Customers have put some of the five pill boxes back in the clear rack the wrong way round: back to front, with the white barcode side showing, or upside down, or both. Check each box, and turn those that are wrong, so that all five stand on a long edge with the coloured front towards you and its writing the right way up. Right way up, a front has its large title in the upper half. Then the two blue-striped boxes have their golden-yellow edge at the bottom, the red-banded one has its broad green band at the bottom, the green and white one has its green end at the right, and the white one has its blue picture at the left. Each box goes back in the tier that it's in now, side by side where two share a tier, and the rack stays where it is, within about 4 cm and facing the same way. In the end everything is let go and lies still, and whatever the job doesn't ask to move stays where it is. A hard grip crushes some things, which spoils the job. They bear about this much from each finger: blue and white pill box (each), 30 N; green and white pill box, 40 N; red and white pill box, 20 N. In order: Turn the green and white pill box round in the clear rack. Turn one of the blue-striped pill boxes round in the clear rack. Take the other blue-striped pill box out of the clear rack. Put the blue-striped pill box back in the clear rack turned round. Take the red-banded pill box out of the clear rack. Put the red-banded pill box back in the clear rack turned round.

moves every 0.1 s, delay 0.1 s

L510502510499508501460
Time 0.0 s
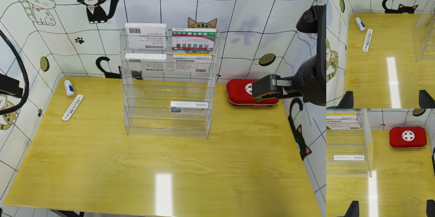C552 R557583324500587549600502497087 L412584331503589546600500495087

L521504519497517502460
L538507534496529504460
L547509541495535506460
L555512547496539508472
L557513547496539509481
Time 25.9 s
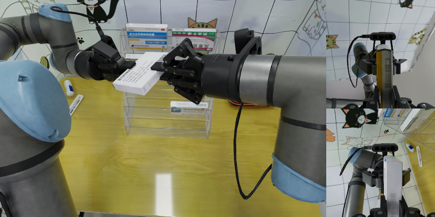C552 R495574337421534551529594482018 L483579343579467449472406518018

L500500501500500500510
L491504506500500500510
L482509512
L473513508513500502500
L472514499526500505500
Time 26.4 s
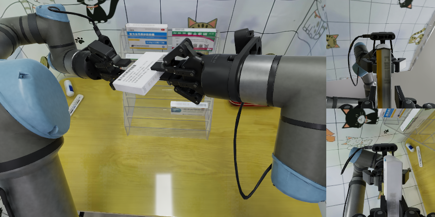C552 R495574337421534551529594482018 L479581345579467448472405517028

R503503512492504499500 L476512489539500509500
R506506524485508498500 L481509485543500510500
R511511544472516495500 L482506486545501512500
R515516553465520493500 L480506489545502513500
R522518561460528488500 L475504493544503515500
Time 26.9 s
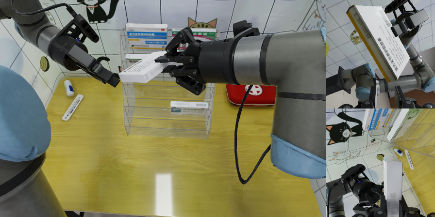C552 R497577347429549551528586457018 L469586341580514441486410459028

R528520561460531485500 L473504494543503516500
R534518560464535479500 L468502494542504519500
R539517559469536476500 L465502493542503521500
R539515555478535474500 L461502492540503524500
R537514552484532474500 L459502492539502525500
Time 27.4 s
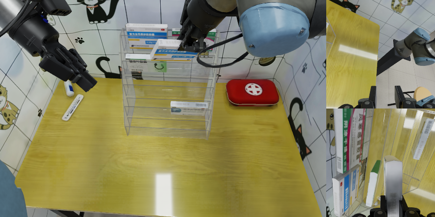C552 R512585374474589537509541409018 L456587338564569466502455411028

R524518537491521482500 L456501493537502527500
R513520524495511489500 L455500493537501528500
R504516508499503497500 L460498494531499526500
R501507504 L466497495526498523500
L480497498514498513500
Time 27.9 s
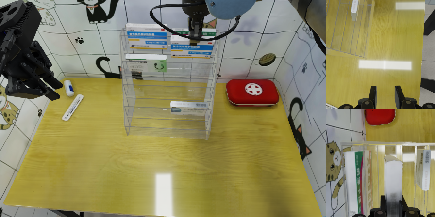C552 R520592387503596529493529405018 L437587334528595513507512401028

L491499499506500505500
hold
hold
hold
hold
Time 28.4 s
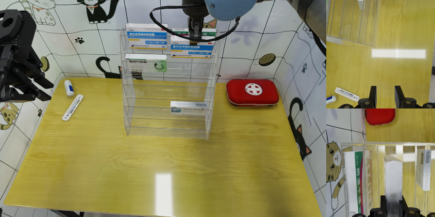C552 R520592387503596529493530405018 L434587334521595522506521402028

R502507502
R504515504
R504528506
R503536507
R501537506
R501533506
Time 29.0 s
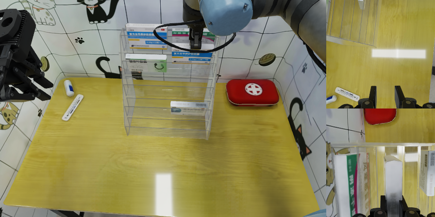C552 R521601389503595530493530405018 L433587334521595522506521402028

R501525504
R501521504
R501511502
R501506501
hold
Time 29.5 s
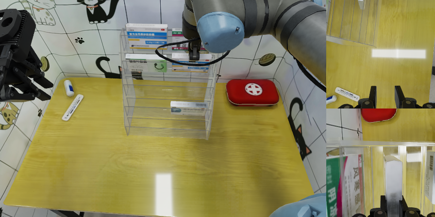C552 R521610391503595530493530405018 L433587334521595522506521402028

hold
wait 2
R500501500499500500510
R500501500499500500510
R499490497500500500509
R500480494
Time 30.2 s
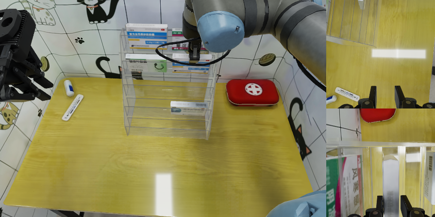C552 R521611391503596529493529405027 L433587334521595522506521402028

R499461491499499500500
R498450490497499499500
R498446500493498499500
R499451510491498499500
R501465526490499501500
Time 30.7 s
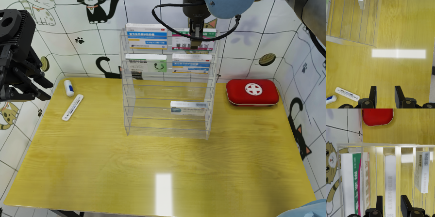C552 R521593389503597524494524403027 L433587334521595522506521402028

R502475534491501501500
R502485534494502502500
R502488528496502501500
R501494514
R501497506
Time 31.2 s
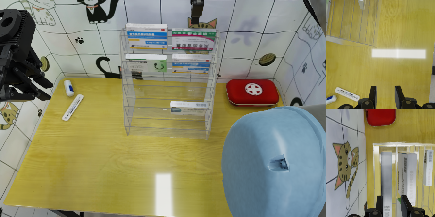C552 R522583402501599513493513401027 L433587334521595522506521402028

hold
hold
hold
hold
R501507501496500501513
R502516501493500501513
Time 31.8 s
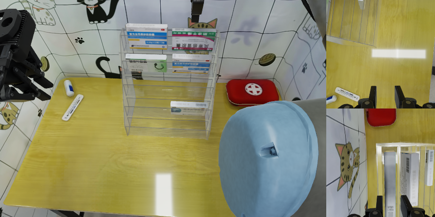C552 R522583402501599512493512401027 L433587334521595522506521402028

R502525502491500501513
R501529502492500500500
R500525502495500500500
R500521502
R500513501
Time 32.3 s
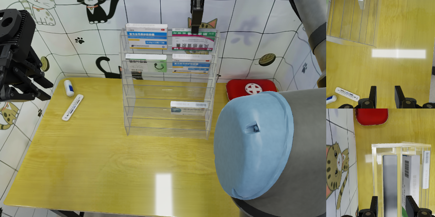C552 R523593403501600502492502400040 L433587334521595522506521402028

R500504500
hold
hold
R500499499500500500477
R500499499500500500477
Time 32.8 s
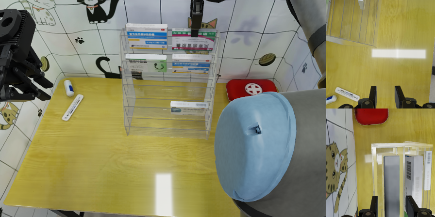C552 R523595403501600502492502400040 L433587334521595522506521402028

R500499499500500500477
R500500500500500500491
hold
hold
R500489500502499500500 L500500500500499500516
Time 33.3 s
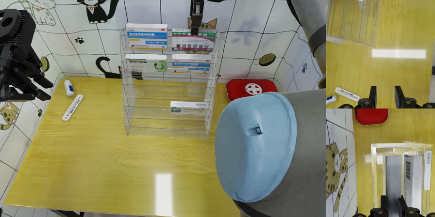C552 R523595403501600502492502400017 L433587334521595522506521402028

R500477499504499500500 L500500500500499500517
R500461498506500500500 L500500500500500500516
R500453496507500500500
R498449491507505502500
R497449486506509505500
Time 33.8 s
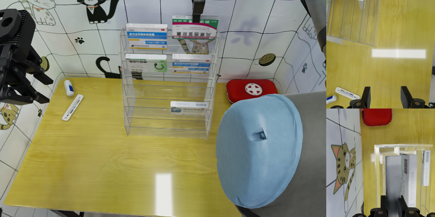C552 R523582402500600509492509401017 L433587334521595522506521402045

R492460472503527515500 L513499502492501492500
R489471462502540524500 L526497504484502483500
R486484452498549531500 L544493507471501471500
R485487451497547532500 L553490508464500465500
R484492450493545534500 L556487510457497463500
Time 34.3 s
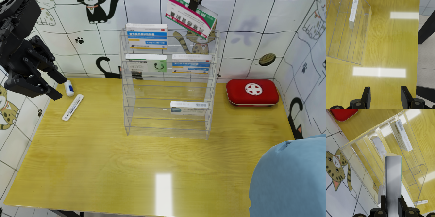C552 R518567387477596518443501418017 L444585335544590499507495400045

R484494450492544535500 L553486511456496465500
R484496450489542537500 L548486511452494469500
R485496450488541539500 L546485512450494472500
R485495448487537542500 L542484512447496477500
R486494447486535543500 L540484513446499480500
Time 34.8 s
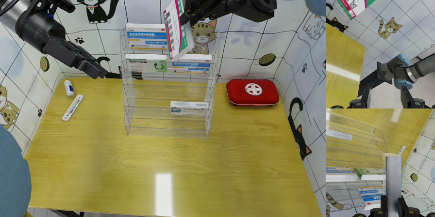C552 R511565364442575532418449473017 L467579340581536454494427432045

R486493443486529543500 L538483515445502484500
R487494442485526543500 L537483518445504486500
R490496451489517534500 L531485518454505490500
R492498462491512526500 L524489517462505492500
R496499481496505512500 L513494510480503496500
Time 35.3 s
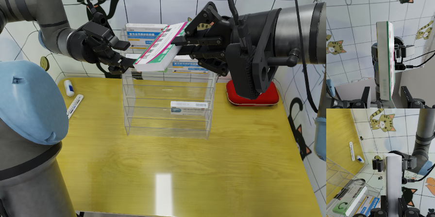C552 R505562340422540549463408515017 L483571347581474447474404506045

R498500492498502506500 L506498505492501498500
hold
hold
hold
hold
